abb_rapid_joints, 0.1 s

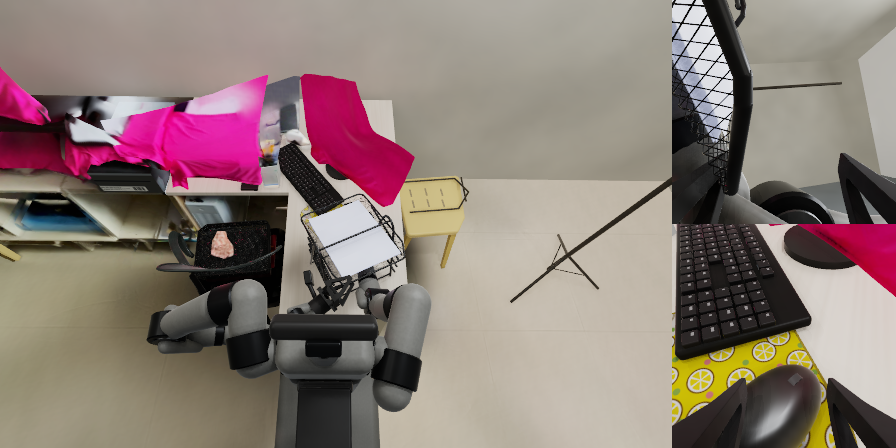R joints -6 -11 2 -57 -16 2 -11, 624 -64 60, 86 27 -44, 30 -95 0, 50. L joints -15 63 -93 -135 98 -31 -33, 233 -62 315, 60 -78 19, -12 15 98, 68. Camera -143 -11 1314, 50 -1 -87, 1 -100 1
T_ROB_R: MoveAbsJ [-5.6,-11.4,1.7,-57.0,-16.1,1.6,-11.1], vmax, fine, tool0;
T_ROB_R: g_MoveTo 49.5;
T_ROB_L: MoveAbsJ [-15.3,63.4,-93.5,-135.1,98.4,-30.6,-33.5], vmax, fine, tool0;
T_ROB_L: g_MoveTo 67.8;

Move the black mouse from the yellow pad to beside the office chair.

T_ROB_R: g_MoveTo 50.4;
T_ROB_L: MoveAbsJ [-14.8,62.9,-93.0,-134.1,98.9,-30.4,-34.2], vmax, fine, tool0;
T_ROB_L: g_MoveTo 68.0;
